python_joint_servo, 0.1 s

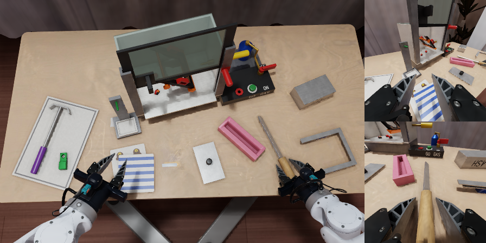R joints -127 -17 75 -105 58 -7 -5, 352 -314 14, 76 27 -60, 34 -94 1, 43. L joints 127 -12 -78 -132 -55 -4 19, 361 163 147, 80 -43 -41, -47 -88 0, 35. Camera 174 7 990, 32 -2 -95, -5 -100 0
right.servo_j([-2.214, -0.301, 1.309, -1.830, 1.005, -0.125, -0.083])
right.gripper.move(0.043)
left.servo_j([2.220, -0.202, -1.367, -2.299, -0.961, -0.067, 0.339])
left.gripper.move(0.035)

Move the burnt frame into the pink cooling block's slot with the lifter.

right.servo_j([-2.188, -0.323, 1.299, -1.817, 1.000, -0.122, -0.074])
right.gripper.move(0.000)
left.gripper.move(0.036)
